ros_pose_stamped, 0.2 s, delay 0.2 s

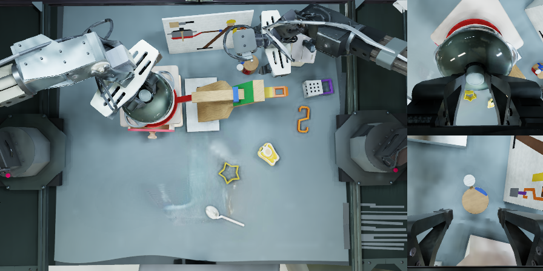R 238 -154 72, -5 27 -96, 99 17 0, 60. L 115 117 213, -7 -13 -99, 78 -62 2, 25. Camera 0 2 848, 5 -1 -100, -1 -100 1
right_pose: {position: {x: 0.2377, y: -0.1542, z: 0.0722}, orientation: {x: -0.638, y: -0.758, z: -0.087, w: 0.104}}
right_gripper: {position: 0.0604}
left_pose: {position: {x: 0.1153, y: 0.1165, z: 0.2131}, orientation: {x: 0.899, y: 0.432, z: -0.061, w: 0.043}}
left_gripper: {position: 0.0251}

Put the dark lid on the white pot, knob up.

right_pose: {position: {x: 0.2353, y: -0.1500, z: 0.0548}, orientation: {x: -0.637, y: -0.758, z: -0.088, w: 0.104}}
right_gripper: {position: 0.0614}
left_pose: {position: {x: 0.1138, y: 0.1142, z: 0.2014}, orientation: {x: 0.901, y: 0.429, z: -0.058, w: 0.037}}
left_gripper: {position: 0.0000}
